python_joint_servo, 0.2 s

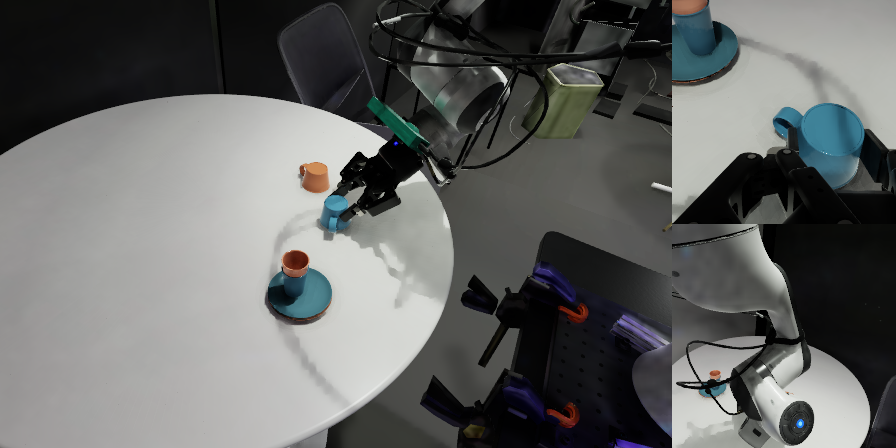R joints -43 37 17 -123 77 137 30, 555 -100 38, 49 63 -61, 79 -61 0, 49. Camera 338 429 519, 28 -68 -68, -88 -46 10
arm.servo_j([-0.744, 0.644, 0.301, -2.152, 1.342, 2.387, 0.521])
arm.gripper.move(0.049)

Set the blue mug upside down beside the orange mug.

arm.servo_j([-0.769, 0.700, 0.311, -2.111, 1.375, 2.343, 0.485])
arm.gripper.move(0.040)
